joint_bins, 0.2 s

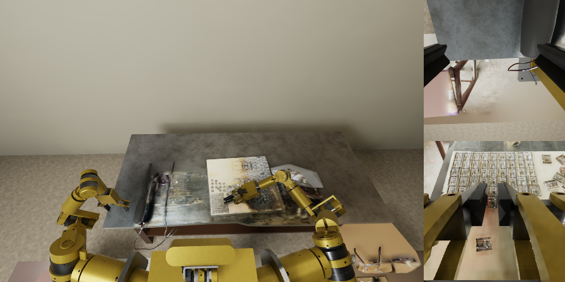R joints -61 49 66 -84 89 78 -66, 419 -135 53, -5 74 -67, 100 8 0, 12. L joints 34 49 -62 -115 -78 135 -69, 345 482 129, 0 0 -100, -4 -100 0, 91. Camera -122 -19 1255, 65 -2 -76, -3 -100 1

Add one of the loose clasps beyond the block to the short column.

128 128 128 127 127 127 130 70 128 128 128 128 128 128 128 255
